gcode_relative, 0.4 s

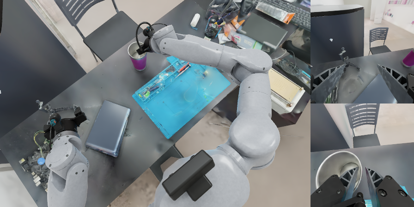R 572 -240 145, 58 4 -81, -3 -100 -6, 17. L 462 207 268, 81 -8 -59, -12 -99 -2, 81. Camera 138 30 953, 21 -16 -97, -61 -79 0

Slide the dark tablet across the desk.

T1 G91 G1 X-17.7 Y-2.6 Z23.0 A0.0 B-0.1 C0.2 S63.9
T2 G91 G1 X6.2 Y-12.9 Z-38.1 A-1.4 B8.7 C6.9 S77.8
